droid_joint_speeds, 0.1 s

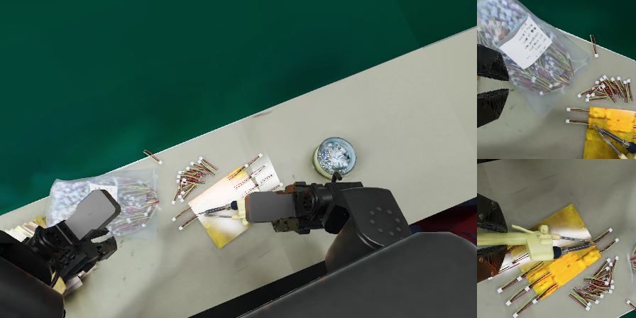R joints 21 -15 35 -116 58 50 58, 193 -65 58, 10 29 -95, 95 -32 0, 17. L joints -7 62 -45 -123 6 58 -34, 272 257 99, 7 -19 -98, -94 -34 0, 12. Camera 176 22 995, 16 -6 -99, -38 -93 0

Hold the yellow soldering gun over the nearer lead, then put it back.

[0.14, -0.15, -0.12, -0.18, -0.08, -0.06, 0.01, 0.99, 0.00, 0.00, 0.00, 0.00, 0.00, 0.00, 0.00, 0.87]
